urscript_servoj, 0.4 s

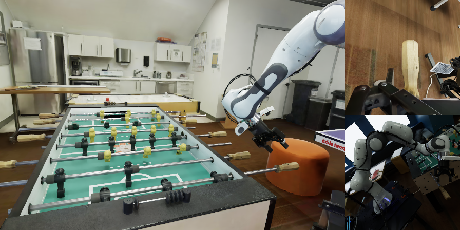R joints -30 48 1 -92 -38 99 -80, 402 -386 148, -71 -29 -64, -70 42 58, 88. Camera 257 596 500, 60 -76 -25, -78 -63 6
servoj([-0.5174, 0.8420, 0.0247, -1.5973, -0.6686, 1.7307, -1.3925])
rq_move(0)

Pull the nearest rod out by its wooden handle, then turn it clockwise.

halt
